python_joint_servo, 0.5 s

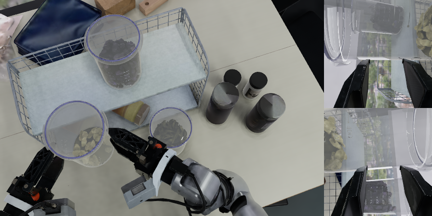R joints -54 -12 26 -44 -69 34 75, 293 40 292, 76 65 -9, 15 -5 99, 37. L joints -11 73 19 -22 -8 -16 -35, 301 146 287, 74 -66 -11, -18 -4 -98, 36. Camera 128 7 846, 32 -11 -94, -32 -95 0
right.servo_j([-0.939, -0.216, 0.459, -0.765, -1.205, 0.588, 1.311])
right.gripper.move(0.037)
left.servo_j([-0.189, 1.278, 0.334, -0.379, -0.139, -0.283, -0.617])
left.gripper.move(0.036)

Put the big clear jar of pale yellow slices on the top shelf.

right.servo_j([-1.319, -0.141, 0.367, -0.105, -1.053, 0.503, 1.100])
right.gripper.move(0.036)
left.servo_j([-0.984, 1.236, -0.216, 0.214, -0.088, -0.379, -0.765])
